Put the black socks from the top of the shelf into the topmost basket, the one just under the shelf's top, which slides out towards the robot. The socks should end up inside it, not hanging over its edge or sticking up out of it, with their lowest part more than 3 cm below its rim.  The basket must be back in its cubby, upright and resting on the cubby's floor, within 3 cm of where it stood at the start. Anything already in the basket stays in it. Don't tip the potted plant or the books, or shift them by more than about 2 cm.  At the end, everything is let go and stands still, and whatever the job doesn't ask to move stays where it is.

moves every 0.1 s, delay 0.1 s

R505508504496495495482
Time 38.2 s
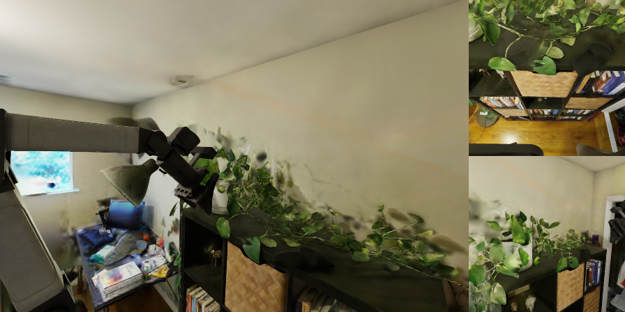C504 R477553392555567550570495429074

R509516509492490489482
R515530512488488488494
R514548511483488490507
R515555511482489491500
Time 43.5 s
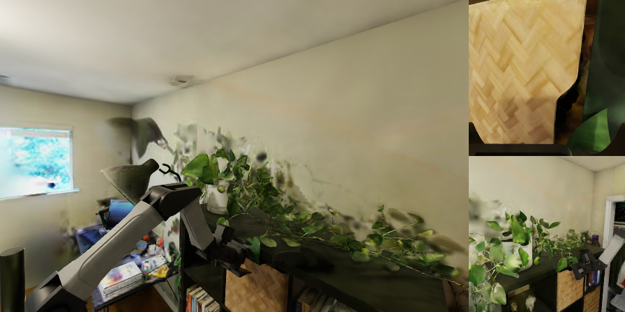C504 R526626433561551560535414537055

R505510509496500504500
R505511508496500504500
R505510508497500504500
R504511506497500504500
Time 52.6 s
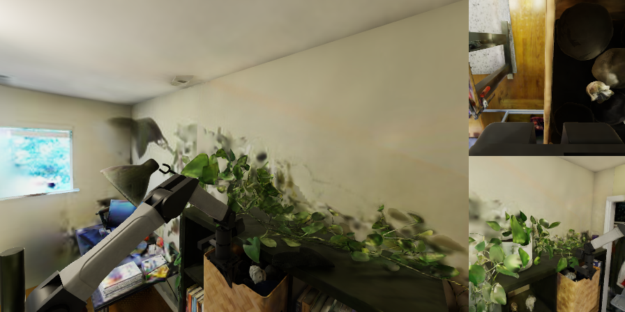C504 R502631407505600503568494573003

R504473514505502496498
R505476515505502496498
R505479515505502496498
R505482516505502496498
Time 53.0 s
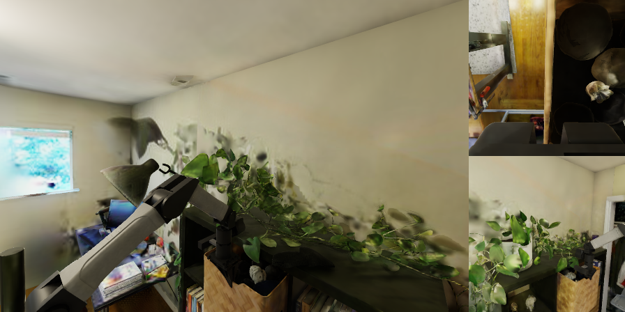C504 R502631407505600503568494573003

R506485516505502496498
R506488516505502496498
R506488516505502496498
R505488515505502496498
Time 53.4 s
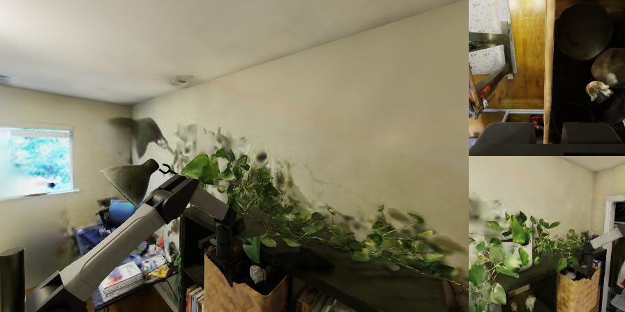C504 R502630408505600503568494573003

R505488514505502496498
R504488514505502496498
R504488514505502496498
R504489514505502496498
R504489513505501496498
R504489512504501497497
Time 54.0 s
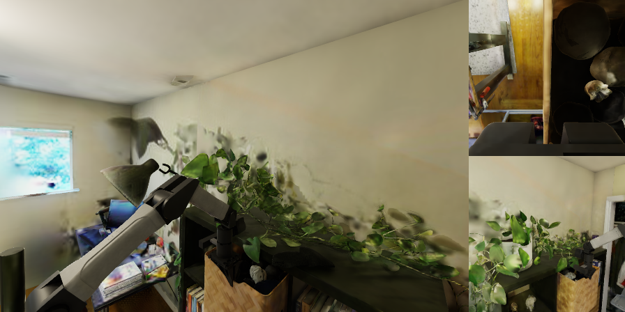C504 R503630408506600504569493572003

R504490509504500497497
R504490509503499497497
R502491507503499498496
R502492506502499498496
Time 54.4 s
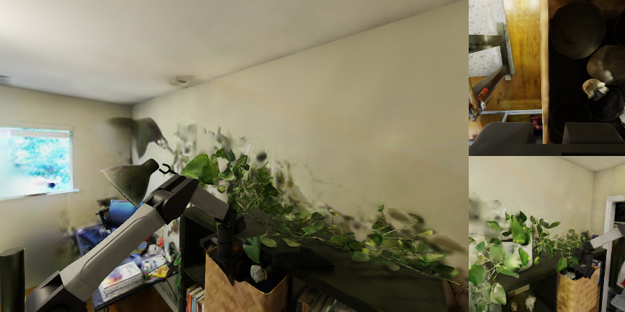C504 R503630409507600505570492571004

R502492506
R502492506
R502492505
R502493505
R502493505
R501493505
R502493505
R501493505
R501493505
R501493504
R501493504
R501494504
R501494504
R501494504
R501494504
R501494504
R501494504
R501494504
R501494503
